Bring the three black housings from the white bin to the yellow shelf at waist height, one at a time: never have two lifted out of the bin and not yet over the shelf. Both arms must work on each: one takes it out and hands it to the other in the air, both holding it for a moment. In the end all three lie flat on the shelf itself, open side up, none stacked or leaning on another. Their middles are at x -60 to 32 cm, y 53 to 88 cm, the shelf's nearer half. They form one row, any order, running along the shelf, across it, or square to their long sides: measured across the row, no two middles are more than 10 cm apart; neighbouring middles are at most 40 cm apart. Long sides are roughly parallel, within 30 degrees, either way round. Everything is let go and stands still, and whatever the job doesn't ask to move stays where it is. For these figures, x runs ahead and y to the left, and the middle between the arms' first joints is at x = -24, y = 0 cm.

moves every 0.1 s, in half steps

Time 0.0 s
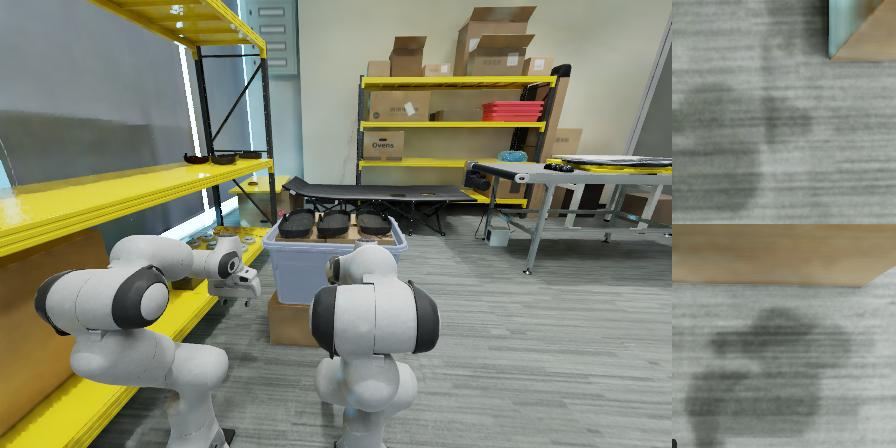C519 R528656464501600501600499491079e517571348 L403657476499600499600501491079e392571362

R502472502504500501471
R504446503508498501472
R506392503514498502488
R506350499518496503509
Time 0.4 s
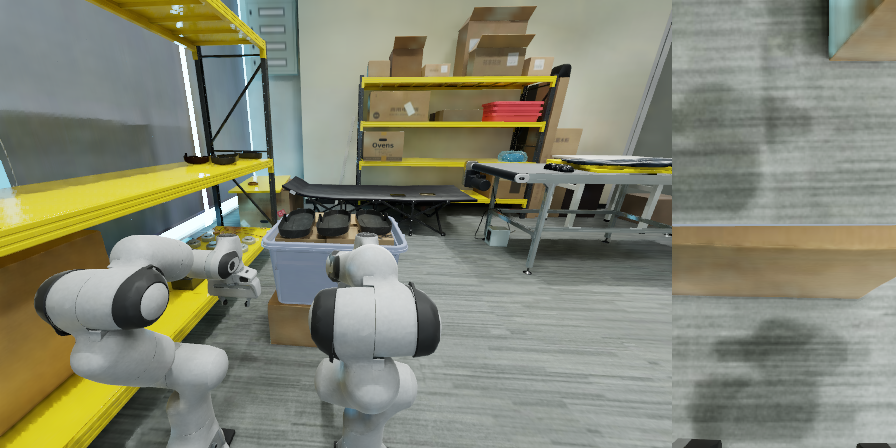C519 R528648466501600505600500491048e517573346 L403657476499600499600501491078e392571362

R508320497522496503500
R511310496526496504500
R511312494525496506500
R509318495523494505500
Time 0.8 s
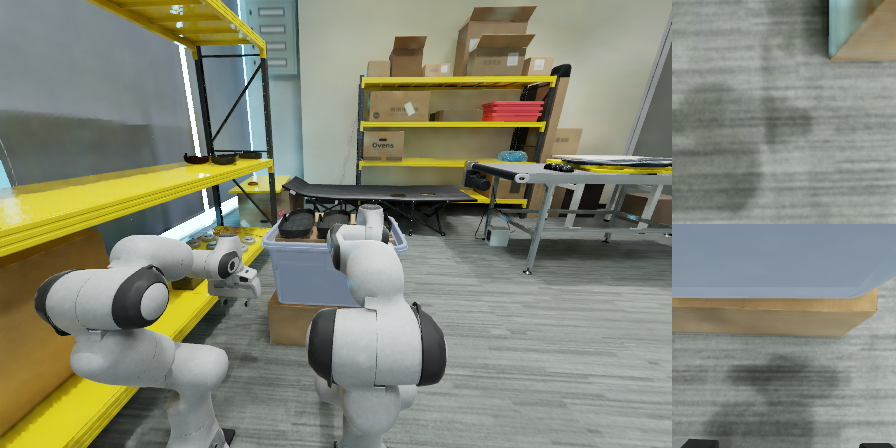C519 R530619467501598519600501492049e517577338 L403657476499600499600501491078e392571362

R508322501521494507500
R507324507521494507500
R510328528521492509500
R514332544521492511500
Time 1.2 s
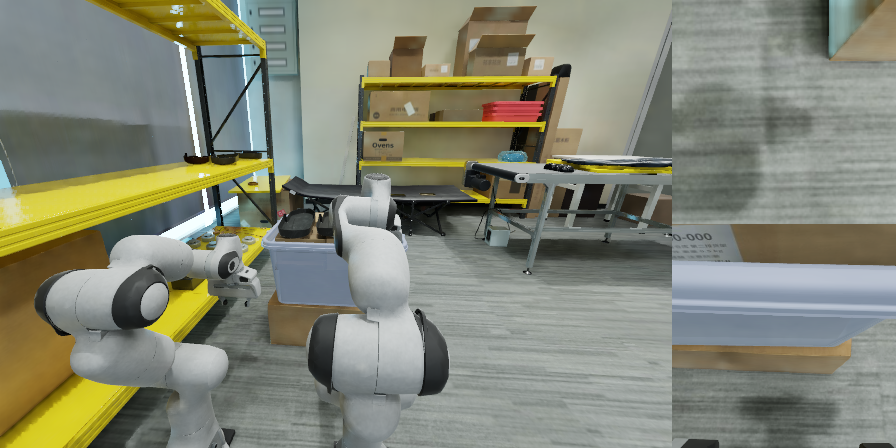C519 R532592467500594533600502493049e518577337 L403657476499600499600501491078e392571362

R522350582518492513500
R527368615514490514500
R536404655510490516500
R539432684508490515500
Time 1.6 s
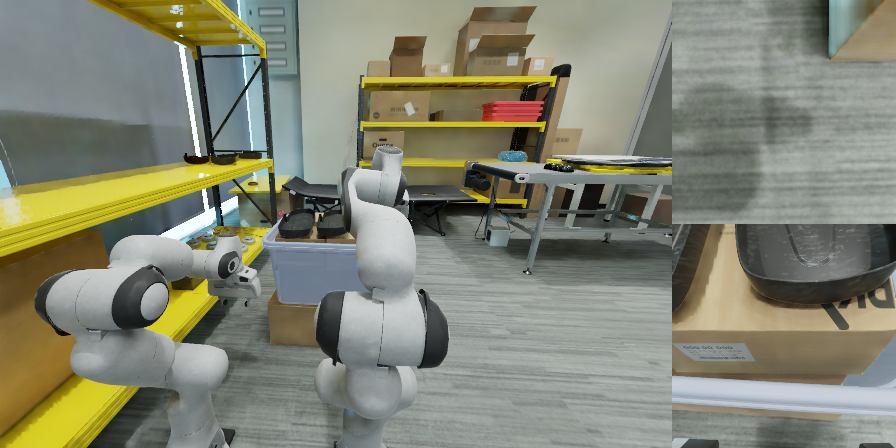C519 R536571479495590544600507496049e520572347 L403657476499600499600501491078e392571362

R544464705506490515500
R544486709504490515500
R540498694502490512500
R536502677502492510500
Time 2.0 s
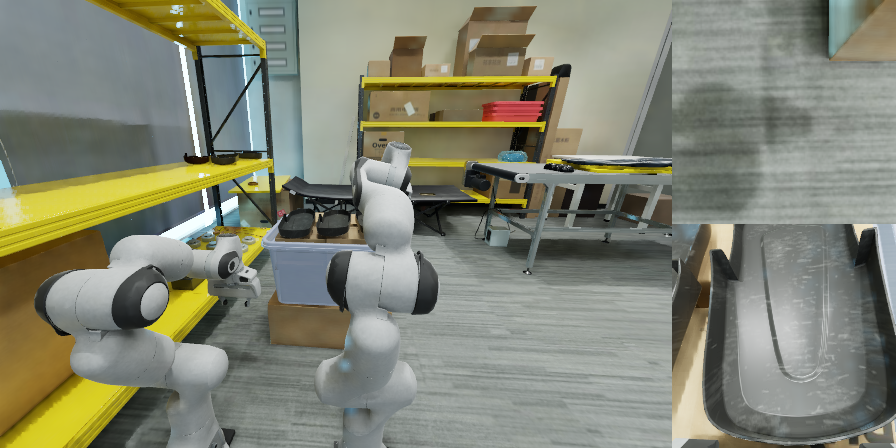C519 R543570506488588546599514500049e524565371 L403657476499600499600501491078e392571362

R529498644503492508500
R521496616503494507500
R511492576503494505500
R503490545501496504500
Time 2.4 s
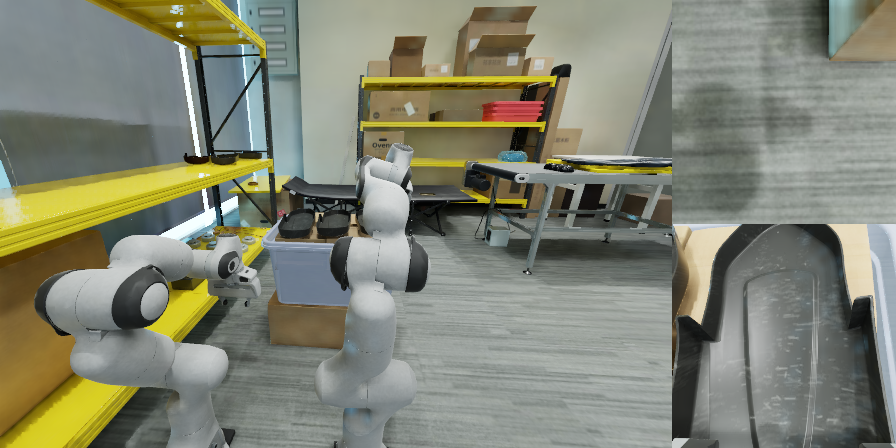C519 R547570521486587547599516501049e525565386 L403657476499600499600501491078e392571362

R498490524501496504500
R496492512
R497496508499496504500
R497500508499496504500
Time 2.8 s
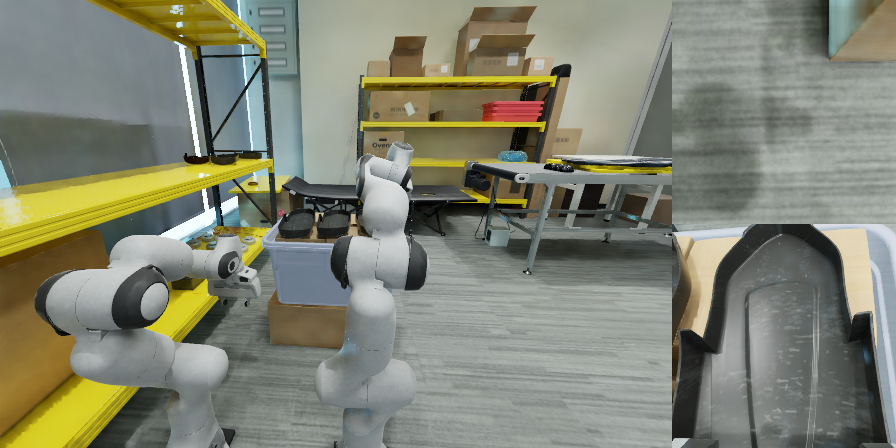C519 R547569522485586548599516502049e525565388 L403657476499600499600501491078e392571362

R497502508
R499504510
R499504508
R499502506
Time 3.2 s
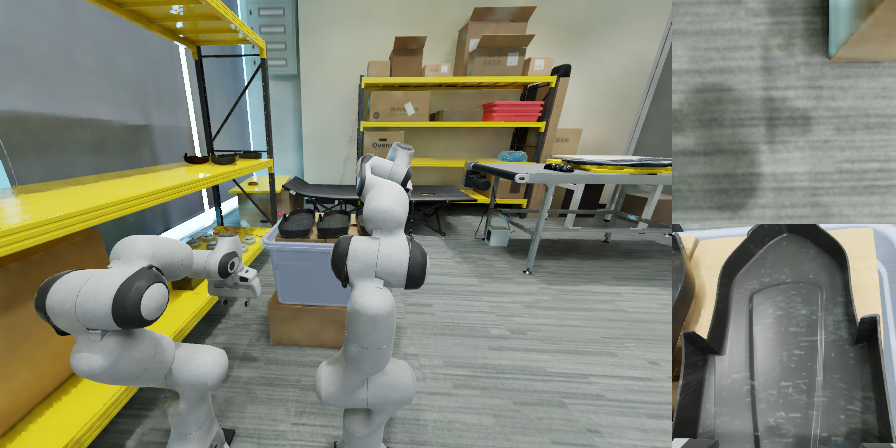C519 R547570523483586547598517503049e525565389 L403657476499600499600501491078e392571362

hold
hold
R501498496
R501498496
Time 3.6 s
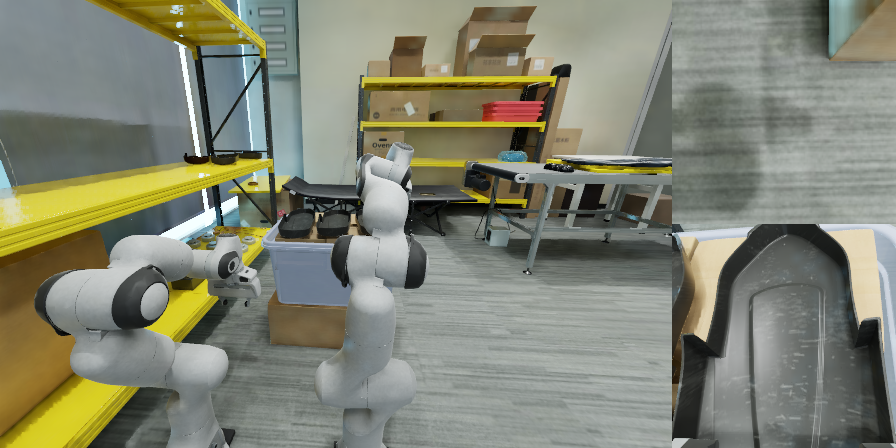C519 R547569524484586547598517503049e526565390 L403657476499600499600501491078e392571362

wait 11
R514512502
R527522510
R545540521
R562556531502500498500
R557556537
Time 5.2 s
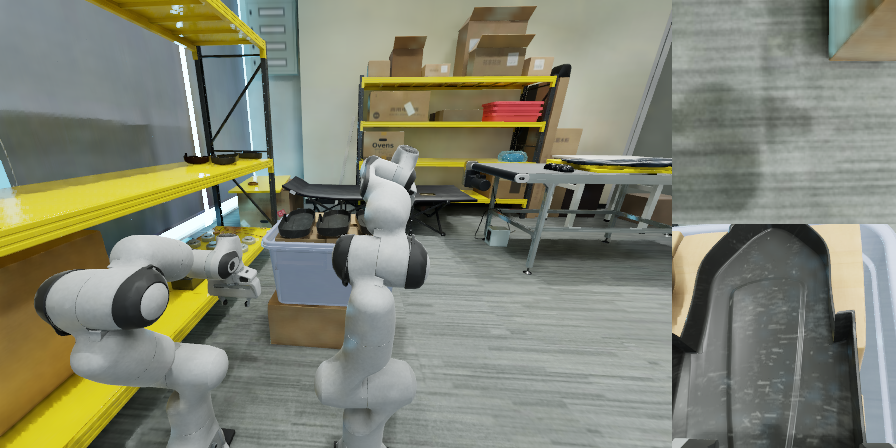C519 R553573524483587547598517503049e526565391 L403657476499600499600501491078e392571362

R552564546
R541564549
R533562547
R525548538
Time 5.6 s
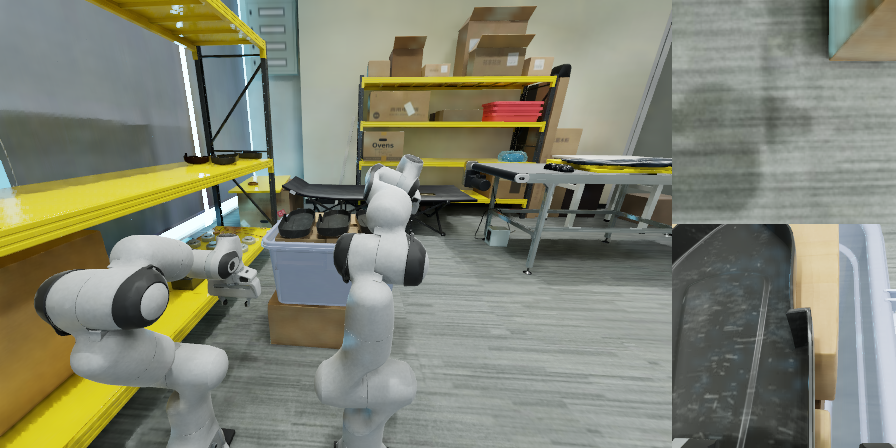C519 R558581529483587547598517503049e527566395 L403657476499600499600501491078e392571362

R517544535
R512538530
R508534527
R508534527
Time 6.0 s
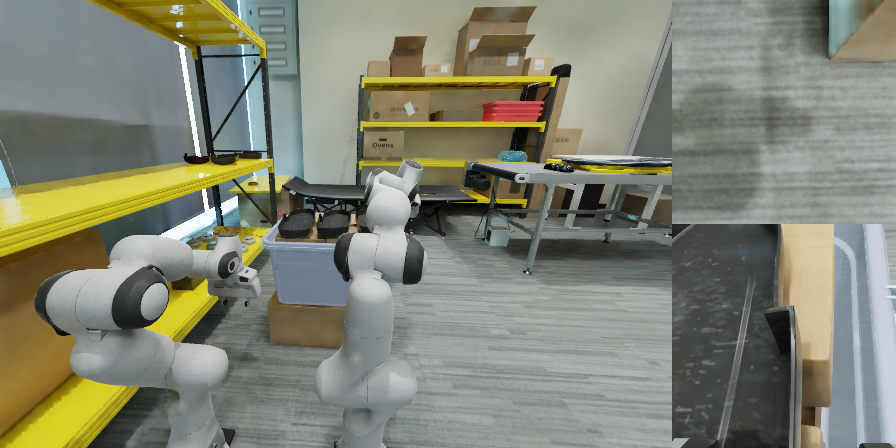C519 R559586532484587547598517503049e527566397 L403657476499600499600501491078e392571362

R506530525
R505524521
R505524521
R503524521
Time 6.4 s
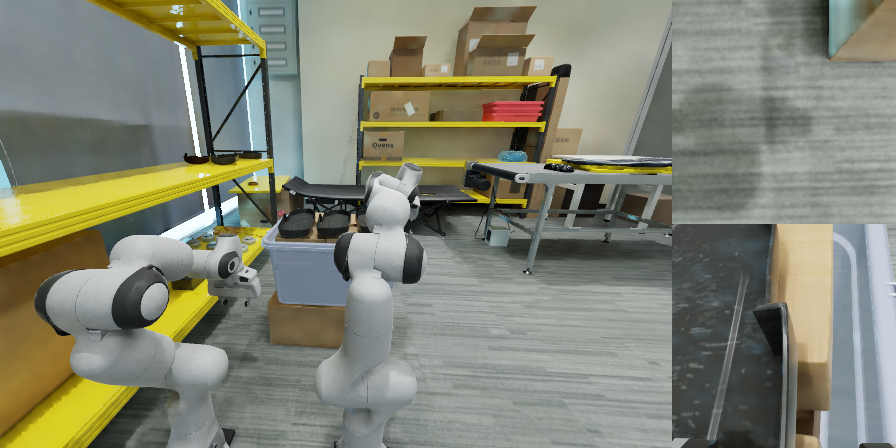C519 R559588533484587547598517503049e527566398 L403657476499600499600501491078e392571362

R501526522
R501524522
R501520520
R499516518
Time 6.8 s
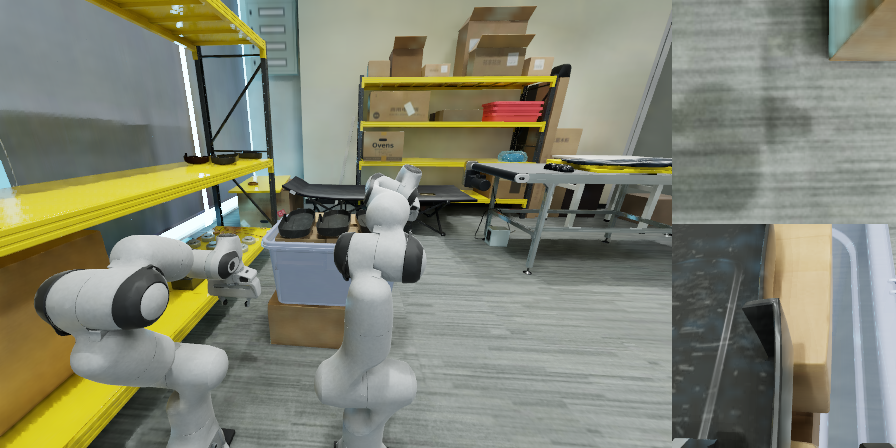C519 R560590534484587547598517503049e527567399 L403657476499600499600501491078e392571362

R500512516505500497460
R500512516505500497460
R500510512504500499465
R501508508502500500486
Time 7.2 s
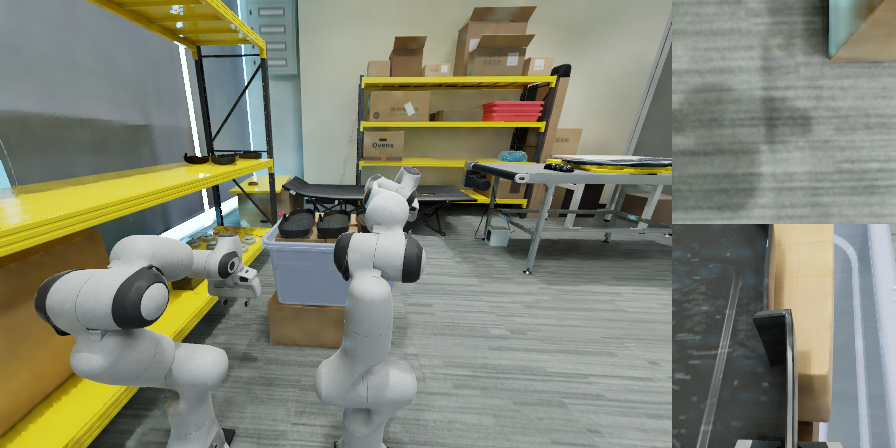C519 R559591536484586549599516503006e527567399 L403657476499600499600501491078e392571362

R501506504500500500494
R502506502500500500494
R502504502500500500494
R502504500
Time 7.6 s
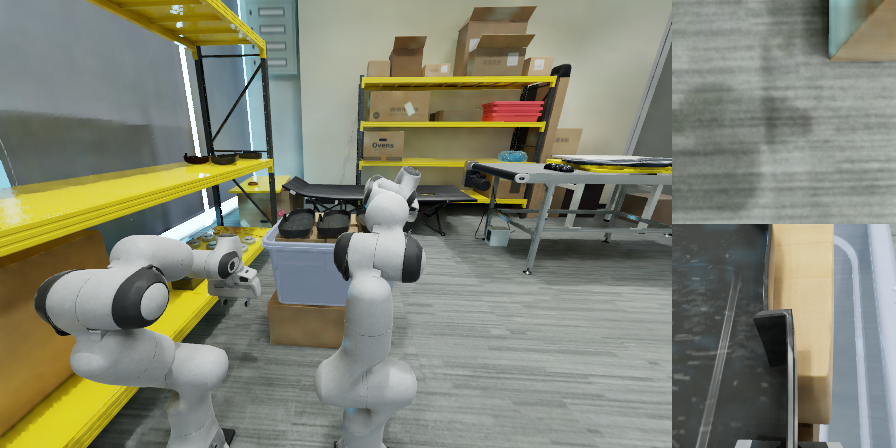C519 R559591536484586549599516503006e527567399 L403657476499600499600501491078e392571362

hold
hold
hold
R503478496 L507474495504506501473
R505454493 L514450490508510499473
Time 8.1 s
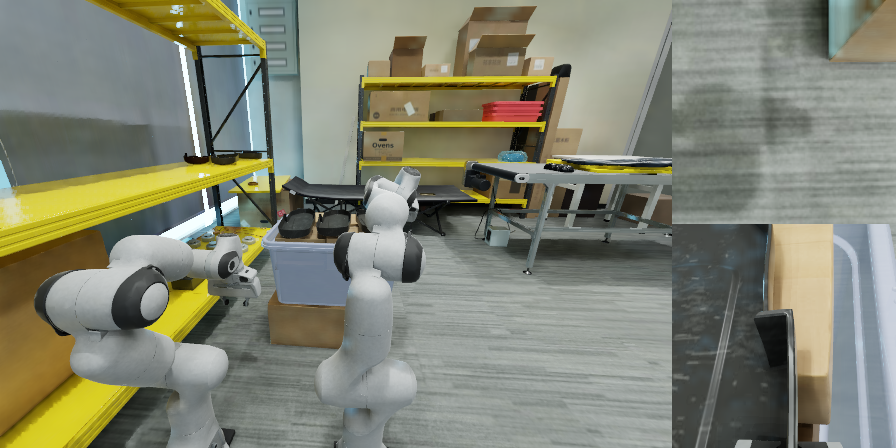C519 R559591536484586549599517503006e527567399 L403656476499600500600501490055e392572360

R506406487 L528400478514520498485
R507362479 L538360463520530499506
R487340464498486500495 L547332454525536498505
R471334453498474500495 L550322447527538496500
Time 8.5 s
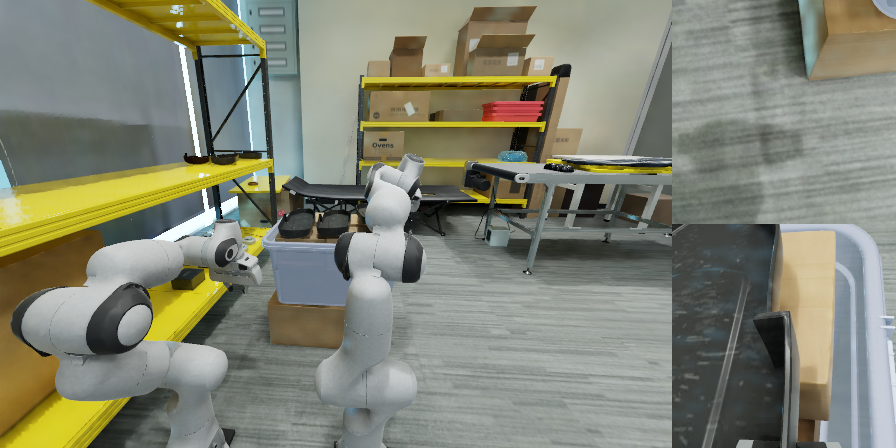C519 R559577532482586548598517508005e527567400 L408637474500600509598502478050e389577351

R441376445498458500495 L551324443527540494500
R422418442498446498495 L555332445525542492500
R410458440498440498495 L561338446524542489500
R403478433498436500495 L566344449524544489500
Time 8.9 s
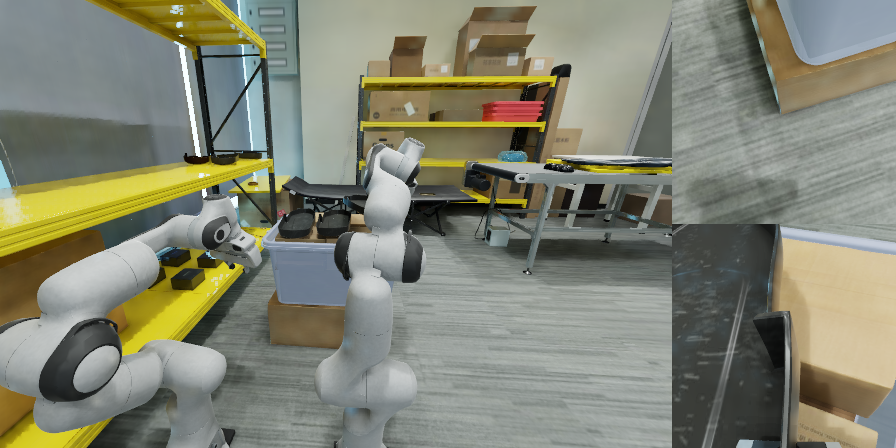C519 R548566525470586541593516535005e527567399 L415611467507597524592503460050e382586341

R398482422498436502495 L572346448522546487500
R396480410498434502495 L577348447522548487500
R393480403500434502495 L583352446522550485500
R392482399500434502495 L585352444521550483500
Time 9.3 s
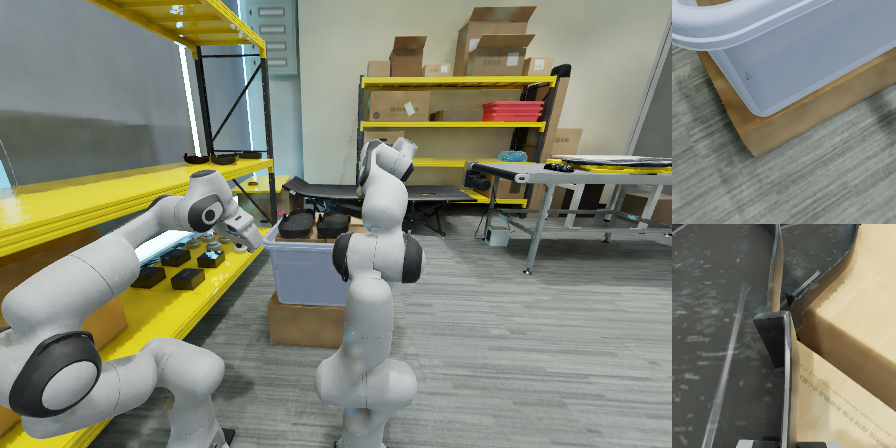C519 R534566517458587527575516564005e526566397 L426587460521591535581504441050e375588339

R392484399500434502495 L592356441521552481500
R394488397498434502495 L594360439521554481500
R396488400498434502495 L600364436519556479500
R398490400498434502495 L604366437518558476500
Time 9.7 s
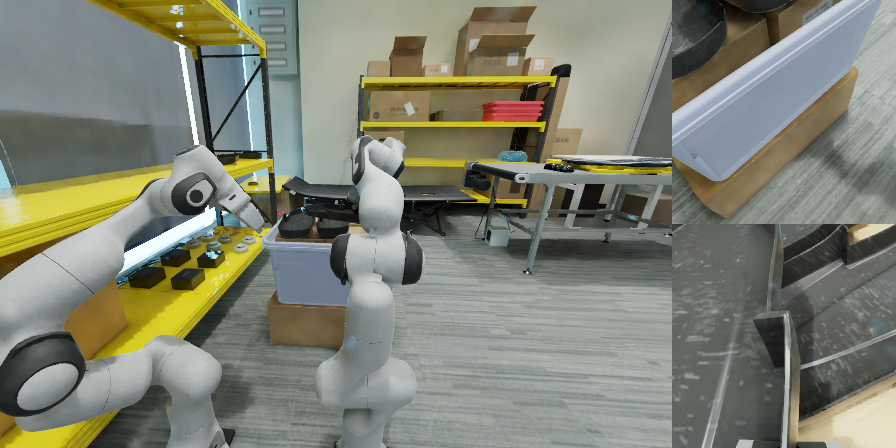C519 R518567507452587511547516587005e524565394 L440566450540583539564505423050e369588343

R400490400498434502495 L603380447515554478500
R402488400498436502495 L603390459513550478500
R403488401498436500495 L591414473511542483500
R404488399498436500495 L580430481506536487500
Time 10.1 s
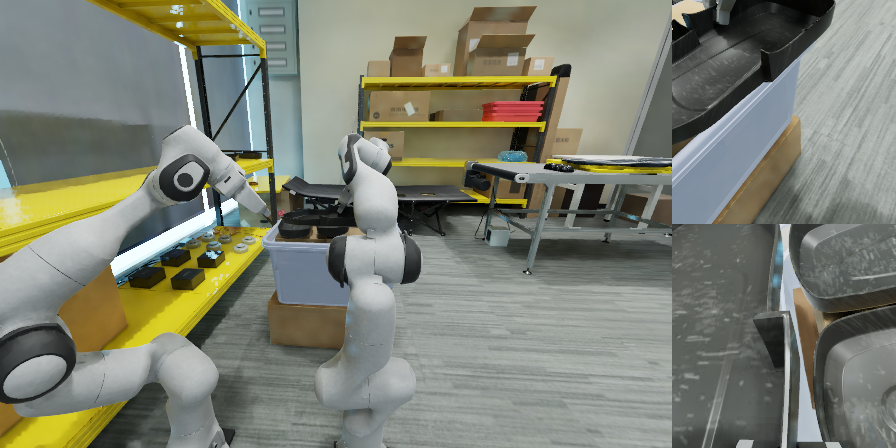C519 R503567497451587493514516598005e523565393 L452550441558574535546506411050e364586348

R406488399498434500495 L557458494503524492500
R408488399498434500495 L538476502501516496500
R417488405498440498495 L523488505500510498500
R426488412498446498495 L518494505500508500500
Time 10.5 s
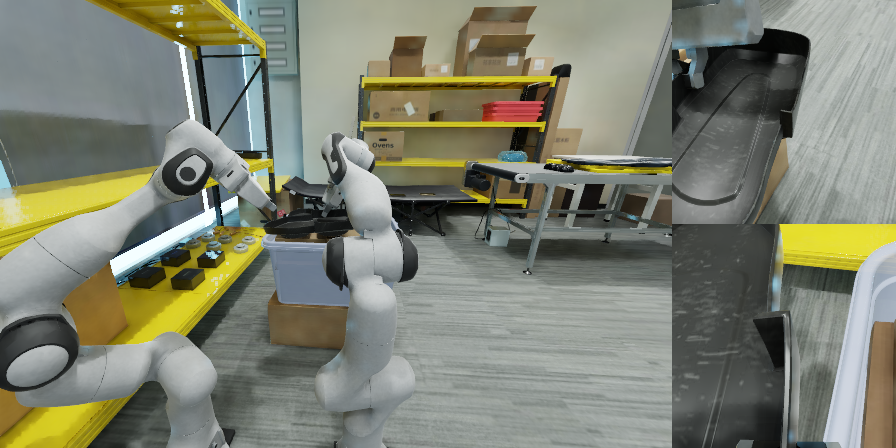C519 R489568487455586478484516597005e521565392 L456546440562572532540506409050e364584351

R444486425499456496495 L516494504500506500500
R461484434499466496495 L514494504498506500500
R483482451499480494495 L513496506
R499482464499490494495 L511498506
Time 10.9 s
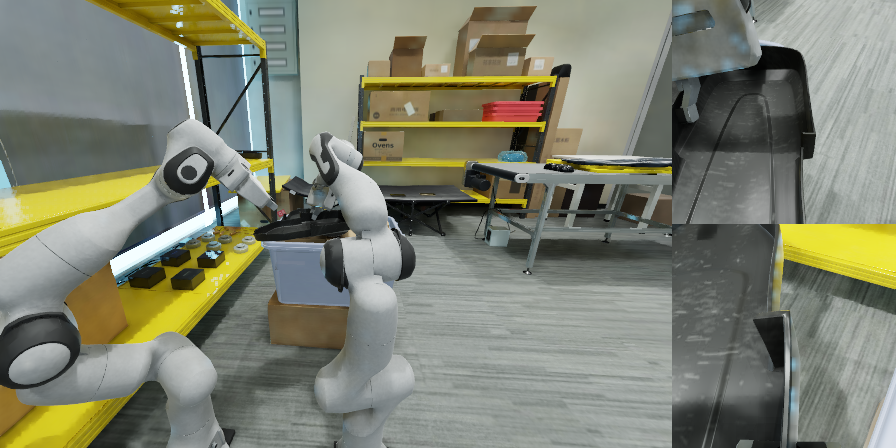C519 R479569480460586468463516591005e520565392 L457546440563572530539505408050e364583352

R510480471501498494495 L508498503
R514480474501500494495
R514480474499500492495
R514480474499502492495 L494500497
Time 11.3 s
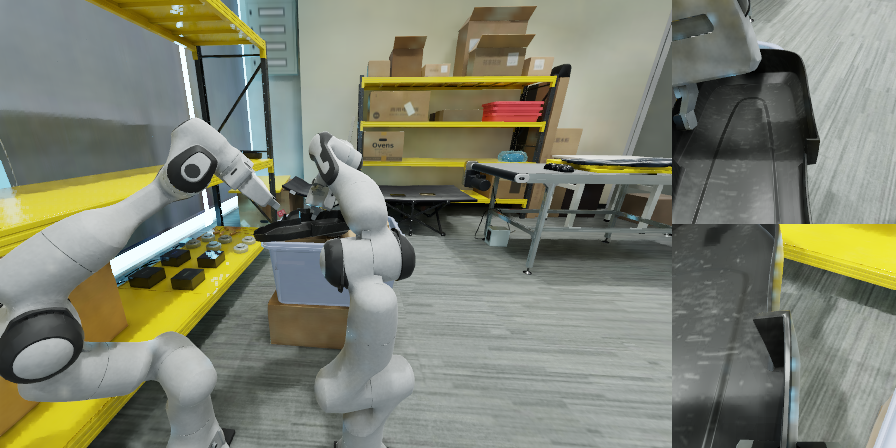C519 R479568479460586467461517591005e520565392 L458545441563572530538505408050e365582353

R513482478501502492495 L494502497
R510486485501504494495 L494502497
R507494491501504494495 L494504497
R503500496 L494504497
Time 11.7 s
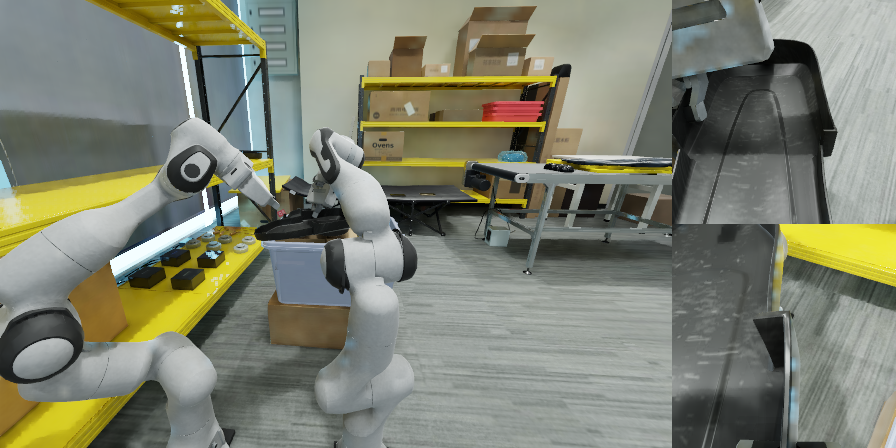C519 R481566476462587469462516591005e520565390 L458545441563572530538505408050e365582353

R500506502 L494504497
R497506504 L494504497
R497506504 L494502497
R499506504 L494502497
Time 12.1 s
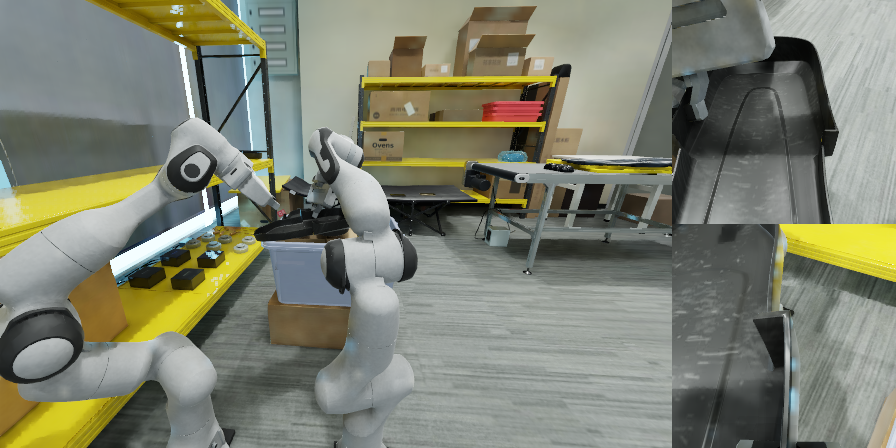C519 R481566476463587469463517591005e520565390 L458545441563572529538505407050e365582353

R499504504 L496502497
R499504504 L496502497
R499504504
R499504504
R499502504
R499502504
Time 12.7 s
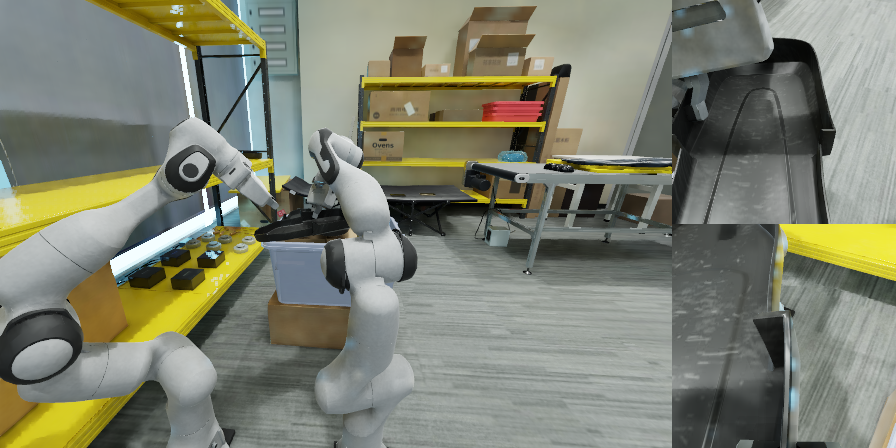C519 R481566476463587468463518591005e520565390 L457545441563572529538505407050e365583353

hold
hold
hold
hold
hold
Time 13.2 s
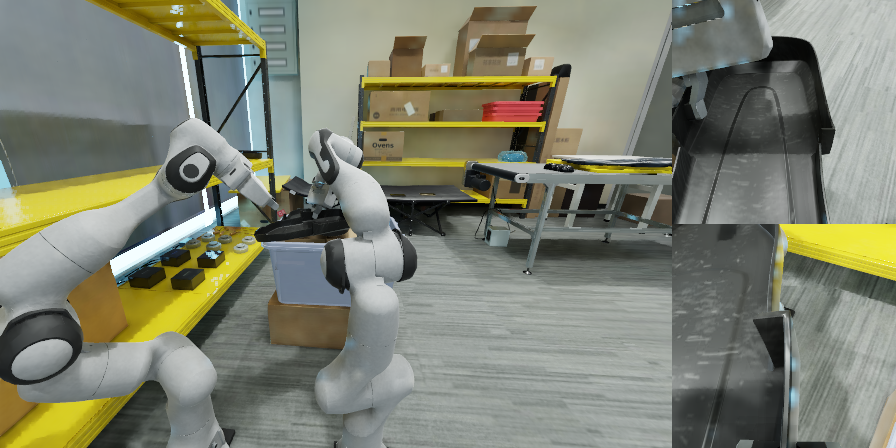C519 R481567477463587468463518591005e520565390 L457546441563572529538505407050e365583353

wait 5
L518504501502500500500
L535508499504500503500
L563516497503502505500
L585524496505502507500
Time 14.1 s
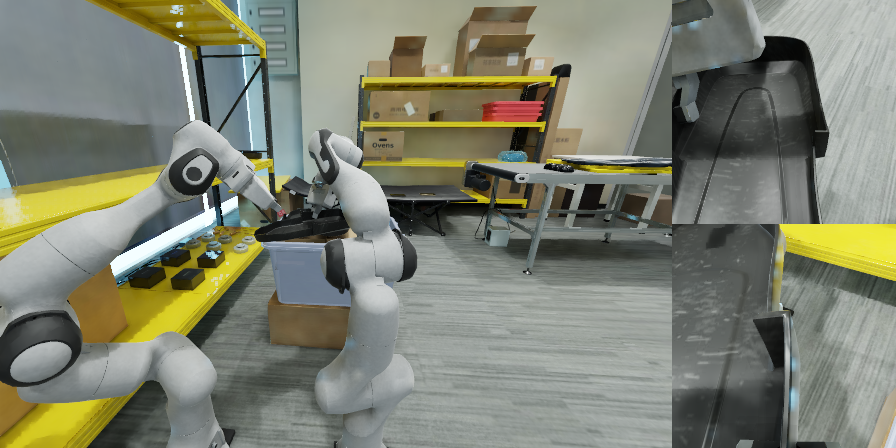C519 R481567477463587468463517591005e520565390 L461547440562572530537507407050e365583353

L583522500503502507500
L585528511501500506500
L580528518
L576528519497498504500
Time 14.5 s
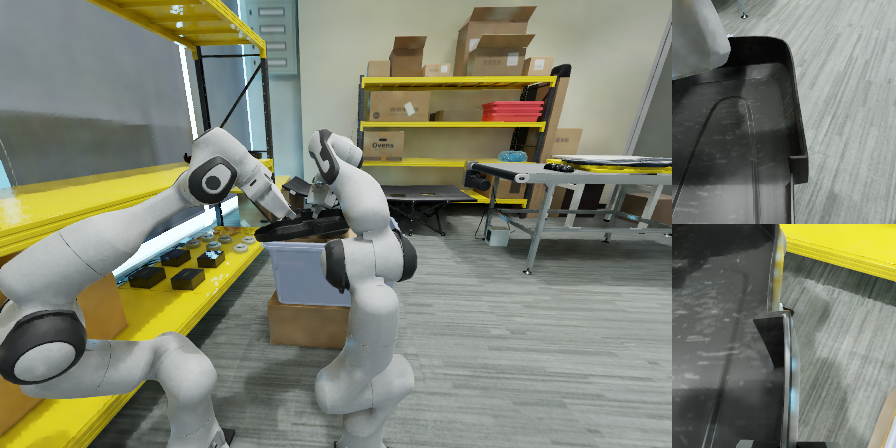C519 R481567477463587468463517591005e520565390 L471552439560574531535510407050e368581353

L558520517
L550520516
L542516516
L538516514
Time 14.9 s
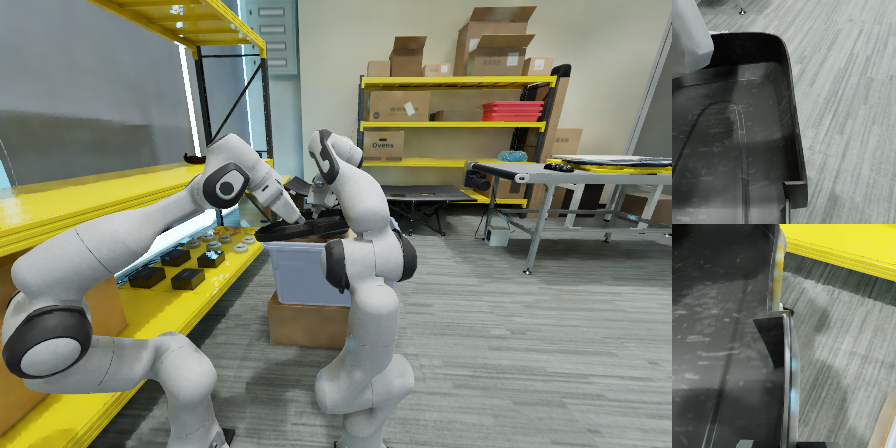C519 R481567477463587468463517591005e520565390 L476556441560574530534511407050e369579355

L536516513
L537514512
L531508509
L531508511
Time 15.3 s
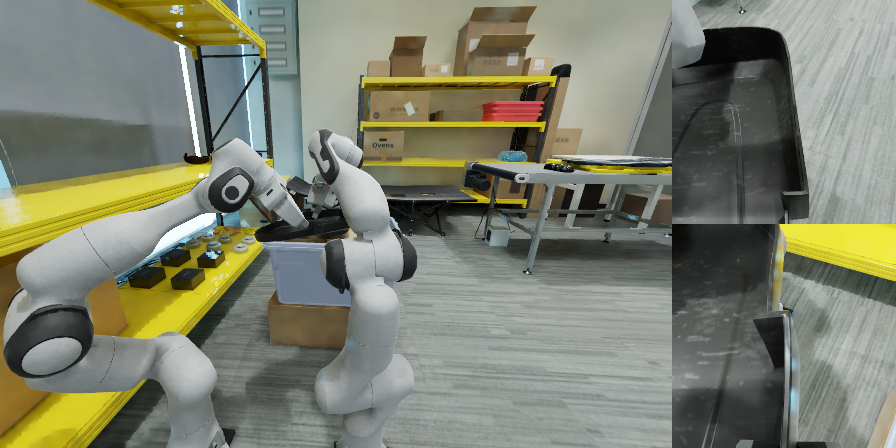C519 R481567477463587468463517591005e520565390 L478558442559574530534511407050e370579355

L531508511
L531510511
L531508511
L529506510
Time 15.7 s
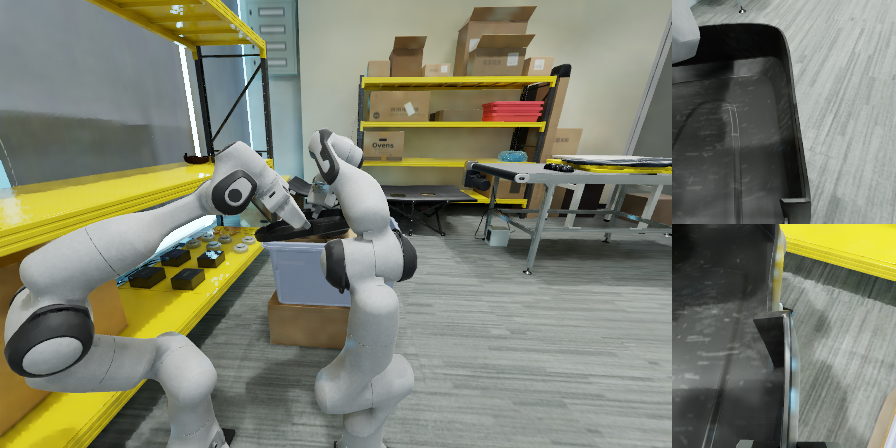C519 R481567477463587468463517591005e520565390 L479560442559574530535511407050e370579355

L525502508
L523498507498498500460
L521496505498498500460
L521496505498498500464
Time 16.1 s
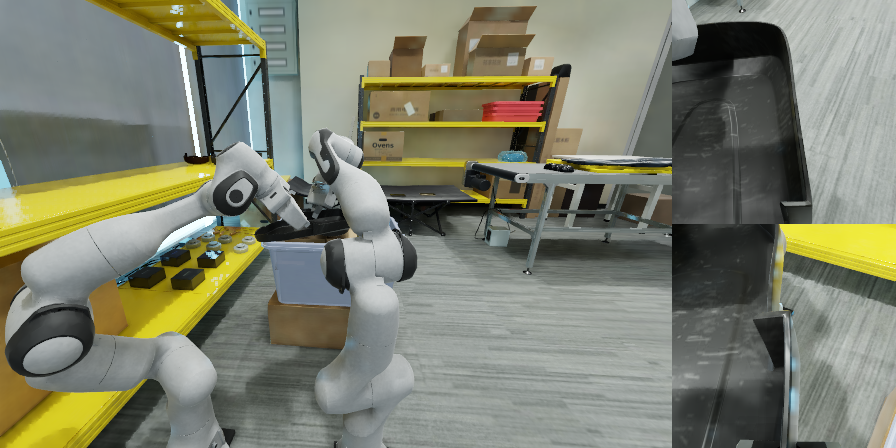C519 R481567477463587468463517591005e520565390 L480561443559574530535511407007e370578356

L521496505498498500486
L519496507
L515494506
L509492505
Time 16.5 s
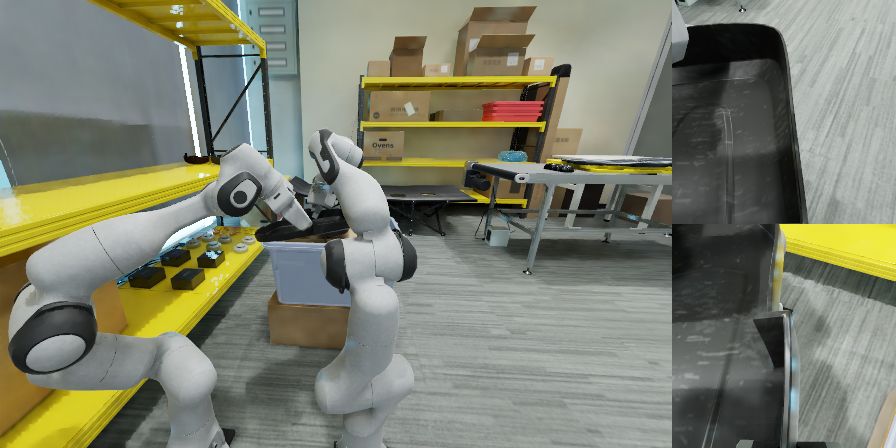C519 R481567477463587468463517591005e520565390 L482561443559575530535510407000e371578356

L503490505
L500492502
L496496499
L496500497
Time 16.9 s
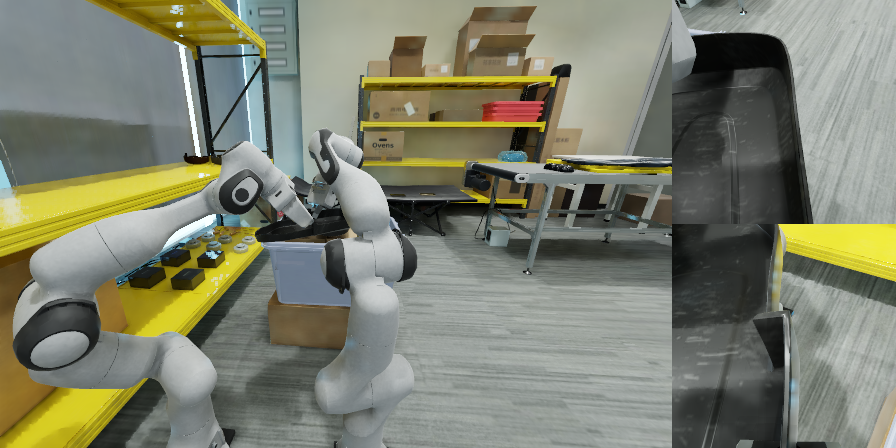C519 R481567477463587468463517591005e520565390 L483560444560574531536510407000e372577357

L497502495
L497504495
L496504497
L496502497
L496502497
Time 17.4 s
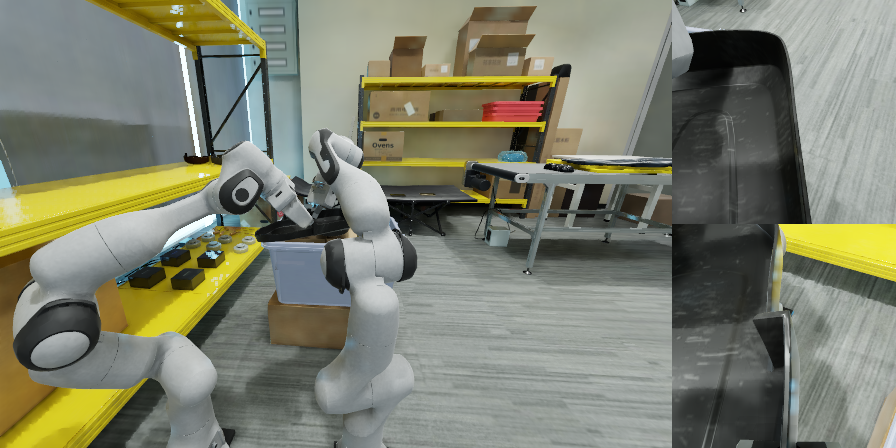C519 R481567477463587468463517591005e520565390 L483560444559575530535510407000e372577357

L496500497
L496500497
L496500497
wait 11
L500502502500500500540
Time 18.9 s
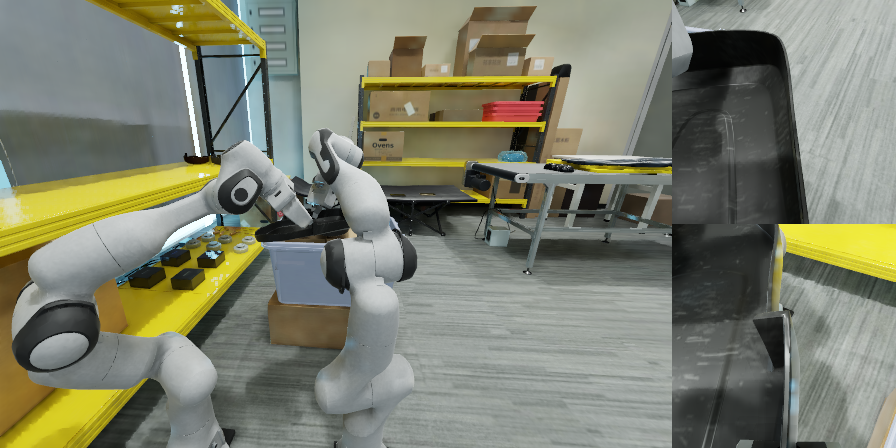C519 R481567477462587468463517591005e520565390 L482560443559575530535510407004e372577357

L500502502500500500540
L500502502500500500540
L500502502500500500521
L500502500500500500506
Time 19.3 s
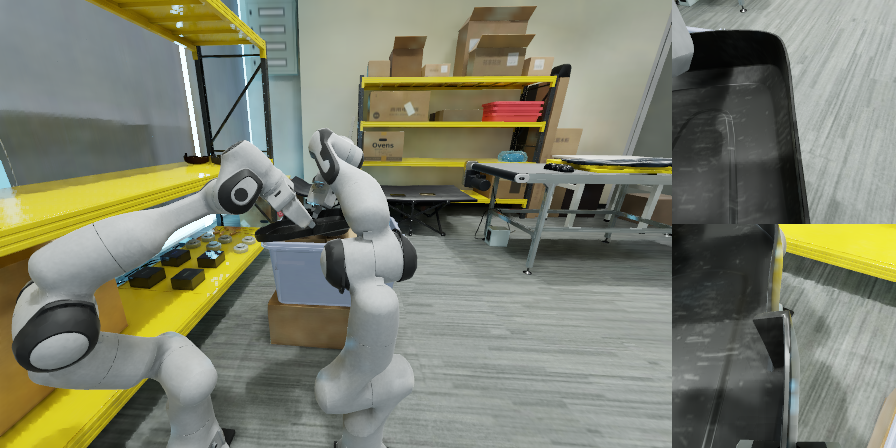C519 R481567477462587468463517591005e520565390 L482560443559575530536510407046e372577357

L500502500500500500505
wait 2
L489488494
L477474489
L450450482
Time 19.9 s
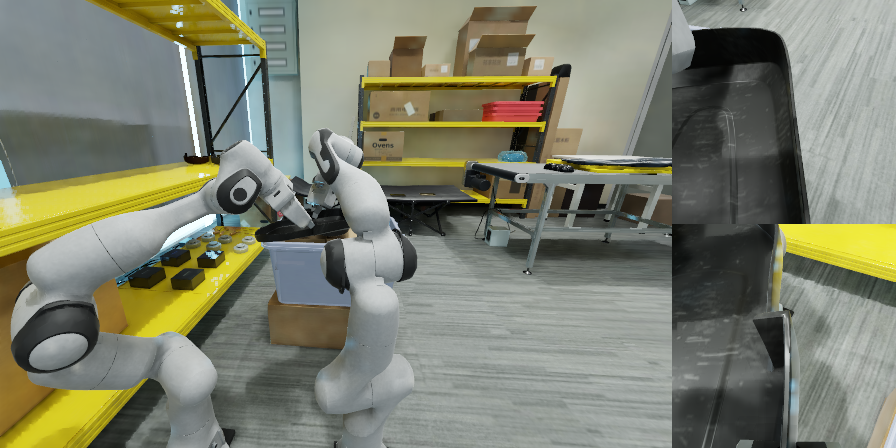C519 R481567477462587468463517591005e520565390 L481559443559575530536509407047e372578356

L428428479
L413422485
L410428493
L421444500
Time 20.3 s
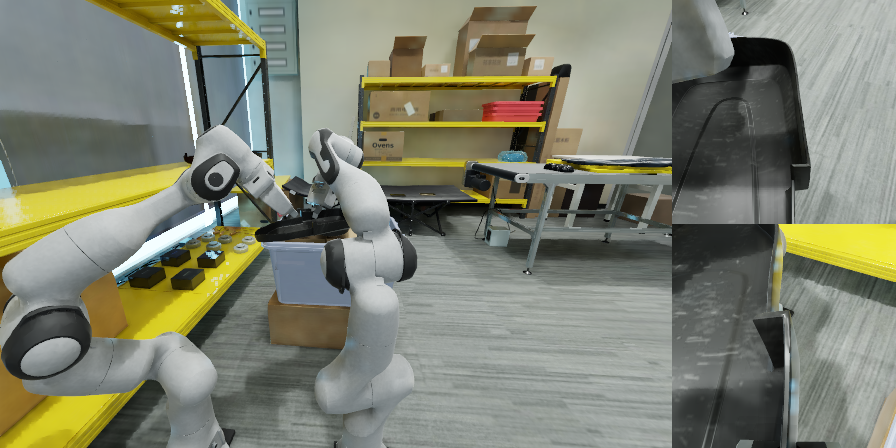C519 R481567477462587468463517591005e520565390 L469550440561574529536507407047e369580354

L434460508506502503500
L447470514505502505500
L455476516505502507500
L461480515507500507500
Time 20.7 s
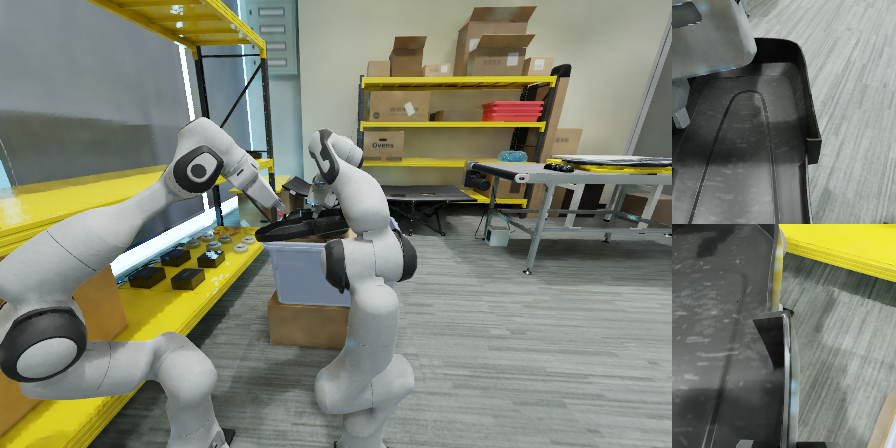C519 R481567477462587468463517591005e520565390 L462546439562573529536506407047e367581353

L468482513507500507500
L472482512507500507500
L474484512507502507500
L472484514507502507500
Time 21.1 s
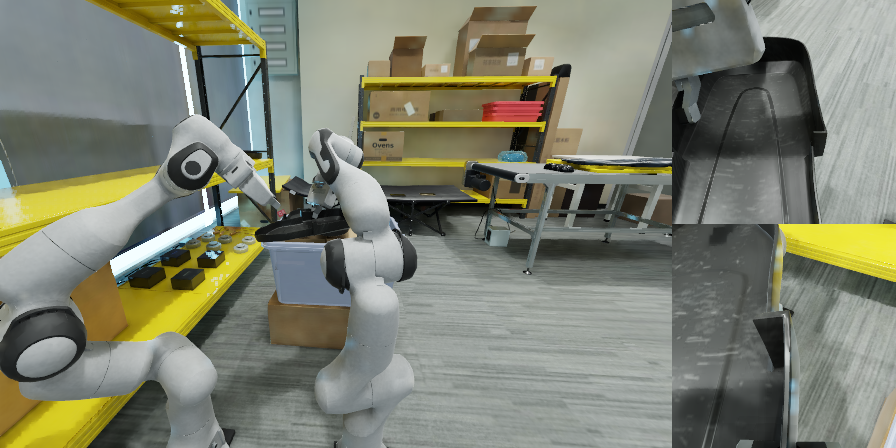C519 R481567477462587468463517591005e520565390 L459545440561574529536506407047e366582353

L472484514507502507500
L472484514507500507500
L478486513507500507500
L482490512507500507500
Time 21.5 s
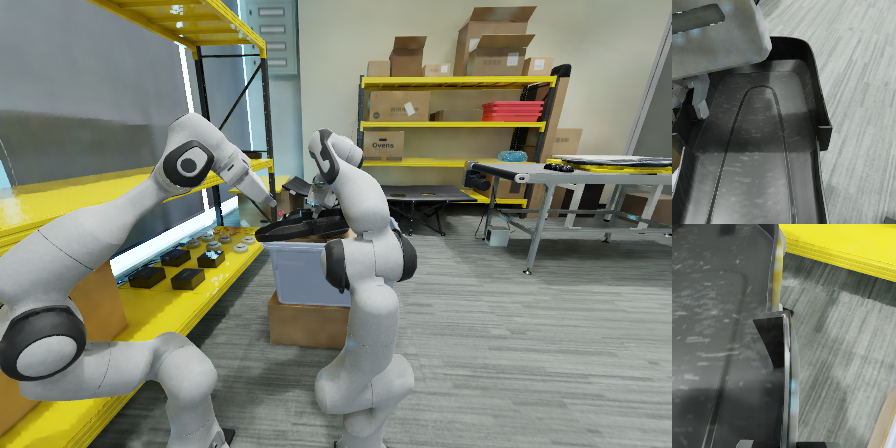C519 R481567477462587468463517591005e520565390 L456543440561574529537506407047e366582354

L486492510507502507500
L488492510507502507500
L488492510507502507500
L490492511507500507500
L493492509505500505500
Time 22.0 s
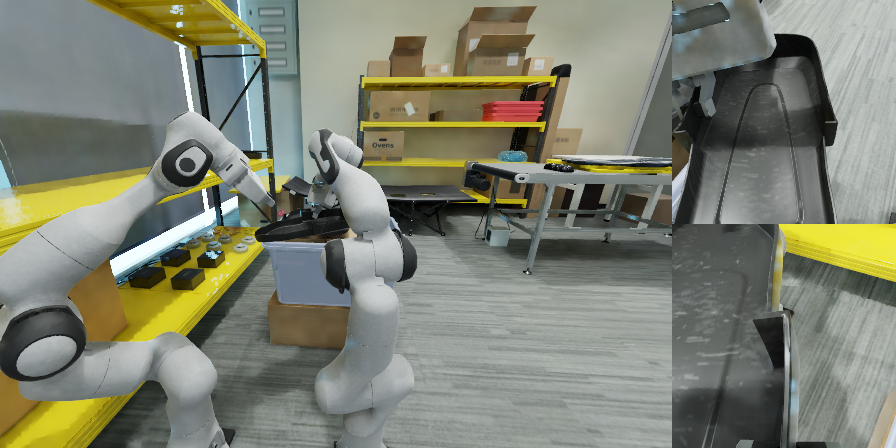C519 R481567477462587468463517591005e520565390 L455543441560574531537509407047e366582353

L497494508
L501496506
L503500505
L506500503
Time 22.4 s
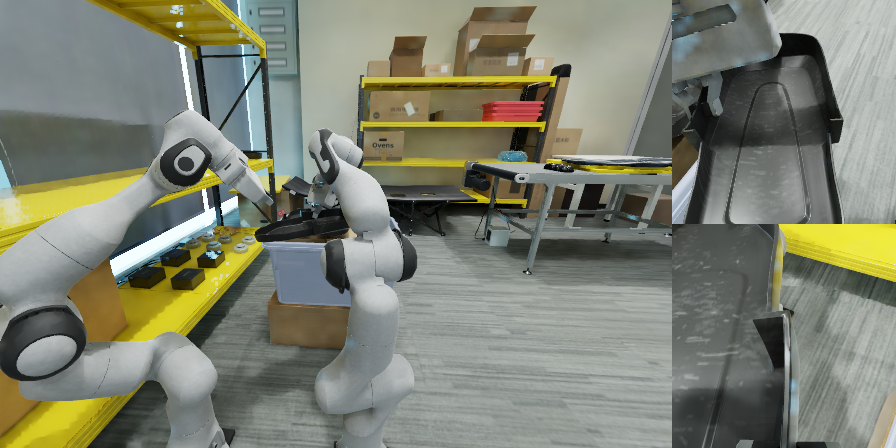C519 R481567477462587468463517591005e520565390 L454543441559574532537510408047e366582354

L508500503
L508500503
L506500503
L506498501
hold
